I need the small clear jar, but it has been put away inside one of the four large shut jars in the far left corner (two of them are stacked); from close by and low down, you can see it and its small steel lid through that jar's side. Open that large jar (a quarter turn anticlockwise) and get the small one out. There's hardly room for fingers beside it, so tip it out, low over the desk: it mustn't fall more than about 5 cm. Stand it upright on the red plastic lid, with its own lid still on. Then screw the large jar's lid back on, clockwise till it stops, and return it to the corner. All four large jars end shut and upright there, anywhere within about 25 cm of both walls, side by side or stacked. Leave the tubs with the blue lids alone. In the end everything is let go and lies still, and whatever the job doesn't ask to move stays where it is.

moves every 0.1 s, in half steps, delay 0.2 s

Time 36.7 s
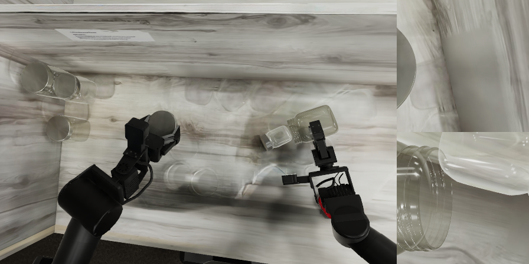C582 R561687262476511597481402506086e610623160 L453675260523570567594500467085e403623151

R492454497502498537490
R479462495496498537490
R468468495494498536490
R446480492489496537490
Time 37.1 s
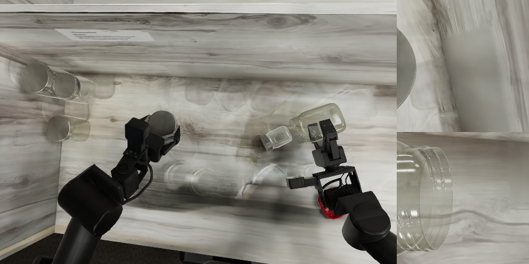C582 R558678261473504596508401507086e613620158 L453675260523570567594500467085e403623151

R434490489486494535490
R424494486484494535490
R426494487484494533490e474522484
R452496492491496520490e481516487
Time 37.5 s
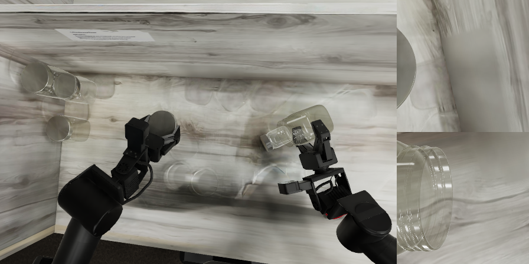C582 R546676259469506595532407517086e612621157 L453675260523570567594500467085e403623151

R456498491489498519490
R440498490484496526490
R452494492491496520490
R452496492490496522490
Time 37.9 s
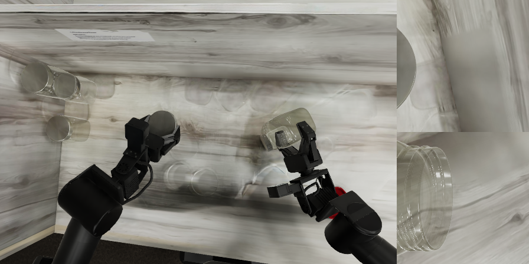C582 R535675257465509593547416527086e608624155 L453675260523570567594500467085e403623151

R438498489486494529490
R452498492491496520490
R454500492489496519490
R439500491484496526490
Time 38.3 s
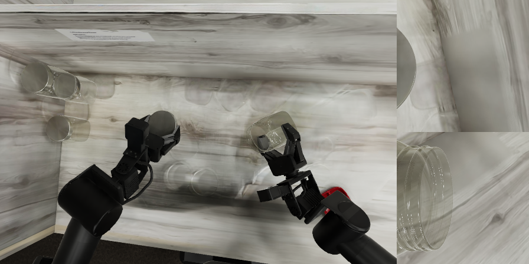C582 R524675255460511591560428535086e603627155 L453675260523570567594500467085e403623151

R453496494491496520490
R454502492491496520490
R442508490484494526490
R428512487482494534490e449526495
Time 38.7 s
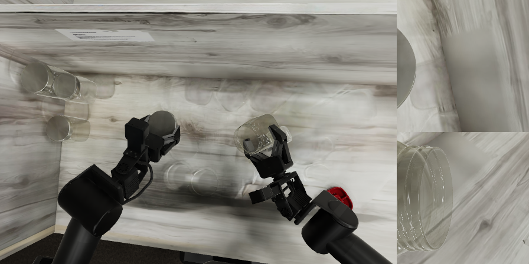C582 R516675254456512589568440541086e598630155 L453675260523570567594500467085e403623151

R432520489484494535490e444528497
R438532489482496532490
R440540490481494531490
R438540491482494532490
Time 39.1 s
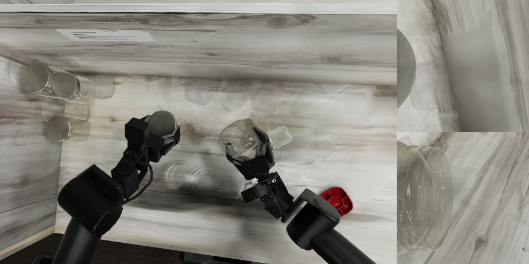C582 R503679251450511586578464551086e589635155 L453675260523570567594500467085e403623151

R439540491484494533490
R460524494490496518490
R469526498492496512490
R469528498492496516490
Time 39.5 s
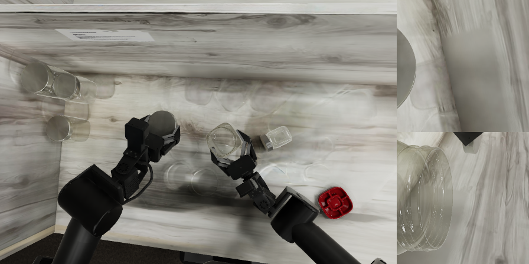C582 R492686249444510582581488557086e578639159 L453675260523570567594500467085e403623151

R468530495492496516490
R476522496493498513490
R485520499496500505490
R492520499
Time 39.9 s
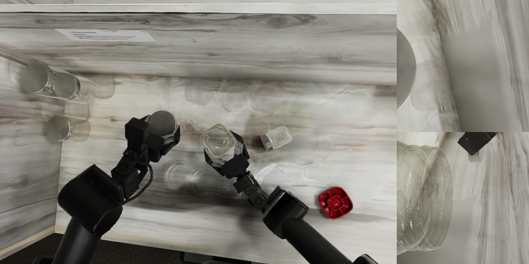C582 R487691248442508581581499558086e572640161 L453675260523570567594500467085e403623151

R496518501e491502526
R496514501e495502528
R495512502
R497512501500498500490
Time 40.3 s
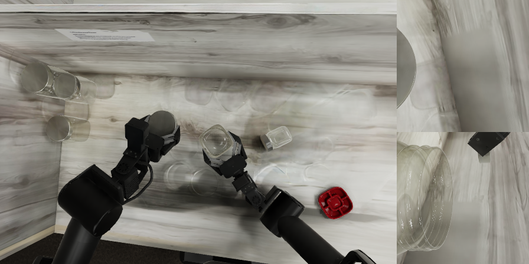C582 R486695248442509581581499558086e569641164 L453675260523570567594500467085e403623151

R496512501
R496512501
R496508501
hold
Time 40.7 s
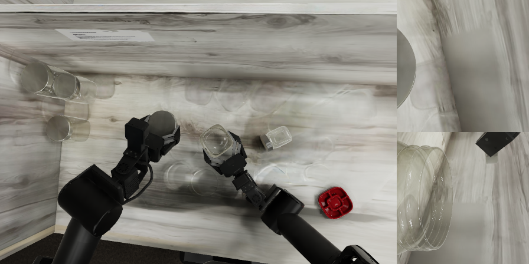C582 R486697248442509581581500558086e567641166 L453675260523570567594500467085e403623151

hold
hold
R498500499500498500514
R498500499500500500514
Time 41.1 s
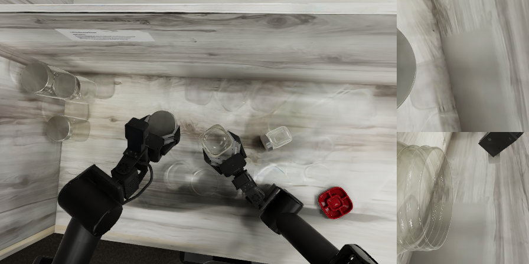C582 R486697248442509581581500558086e566641166 L453675260523570567594500467085e403623151

R500500500500500500513
R501500498500500500505
R517492474498494493500
R534484452496490488500e597484471
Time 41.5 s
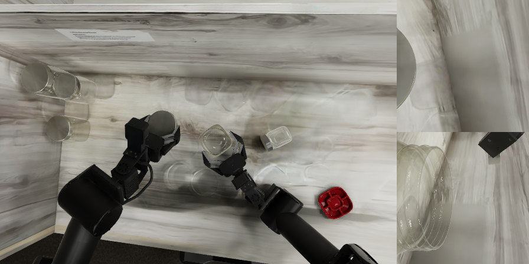C582 R486697248441509580581499559100e572640165 L453675260523570567594500467085e403623151

R545480437495488485500e610476464
R524486455497490490500
R531482466495486485500
R543476468492480476500
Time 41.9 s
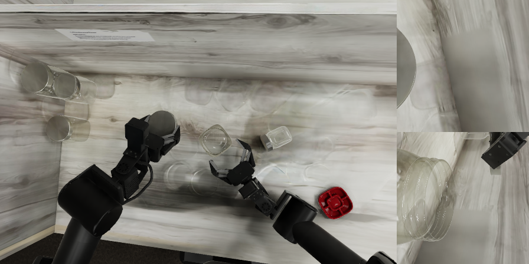C582 R493694240437516576577494564100e585637162 L453675260523570567594500467085e403623151

R553468482493478472500
R543468498493478472500
R542468515494478470500
R541466521494478470500
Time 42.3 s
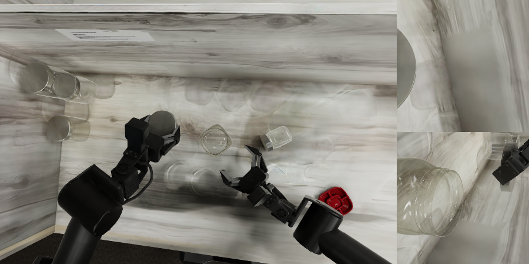C582 R501691235431534564564486576100e601629161 L453675260523570567594500467085e403623151

R541466523493478472500
R538466524495478473500
R538470524495476471500
R538474524494476470500
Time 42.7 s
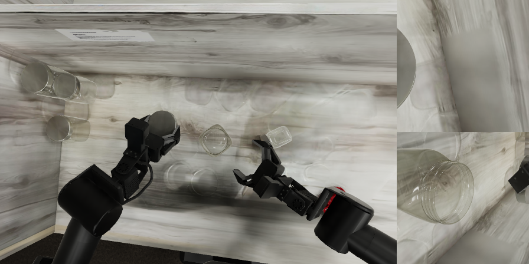C582 R509687238431553550546479586100e612621168 L453675260523570567594500467085e403623151

R538478526495478471500e515478535
R534480523495478473500e508484537
R533484520493478472500
R536486525495478471500
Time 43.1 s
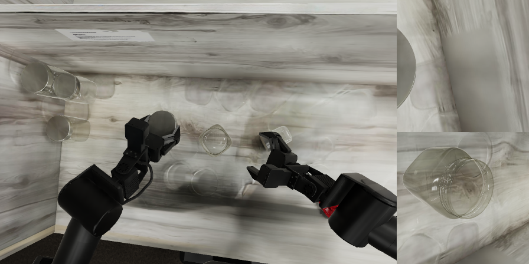C582 R517684241439572532523478595100e617615178 L453675260523570567594500467085e403623151

R533488522495478471500
R533492520494478470500
R529494519494478470500
R529496521494476470500
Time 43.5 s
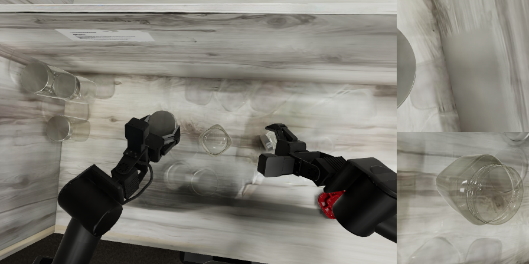C582 R524683243450584519505481598100e617612186 L453675260523570567594500467085e403623151

R531498519494476470500
R533500522495478471500
R518500515498488482500
R516500514497488484500
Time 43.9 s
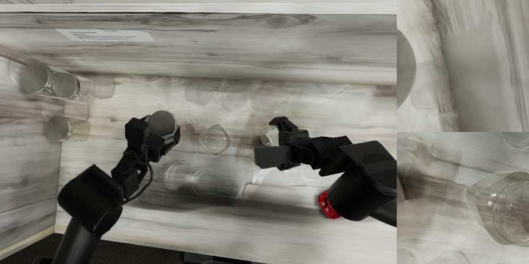C582 R530683246467594507485487598100e615609197 L453675260523570567594500467085e403623151

R520502509494486481500
R521500514496486482500
R510498508499492491500
R508500507498494493500
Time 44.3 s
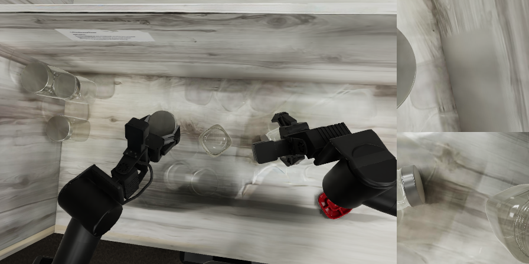C582 R534684248478598501475493597100e612606204 L453675260523570567594500467085e403623151

R511500506497492490500
R512500508498492489500
R510500508498492489500
R511500506498492489500
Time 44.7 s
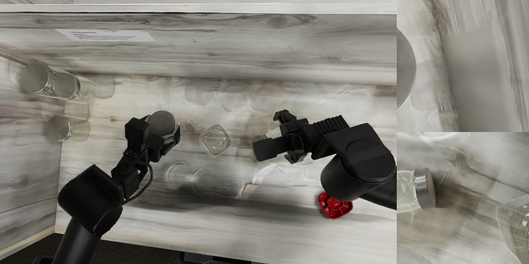C582 R536684249484599498470497595100e611604208 L453675260523570567594500467085e403623151

R509500505499492491500
R503500503
hold
hold
